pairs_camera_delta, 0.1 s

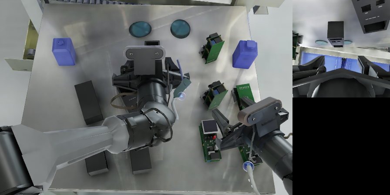R 190 26 674, -37 -54 76, -91 37 -18, 57. L 8 -79 707, -2 -58 82, -100 1 -2, 69. Camera 712, 2 -41 -91

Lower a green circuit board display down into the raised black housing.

R: position x=+0 y=+0 z=+0 grip=-1 | L: position x=+0 y=+1 z=+5 rotation rx=-0.1 ry=-0.6 rz=+0.1 grip=+1
